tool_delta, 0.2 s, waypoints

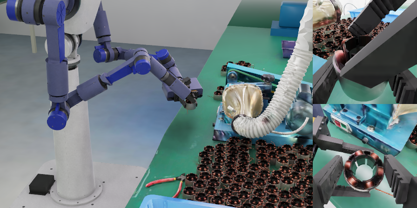R 130 682 1610, 66 71 26, 37 0 -93, 40. L 132 709 1616, 24 21 -95, -97 0 -25, 39. Base. Camera 842, 0 40 92, 100 0 0

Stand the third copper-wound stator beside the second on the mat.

R500500500500500500518 L500500500500500500461 B500500500
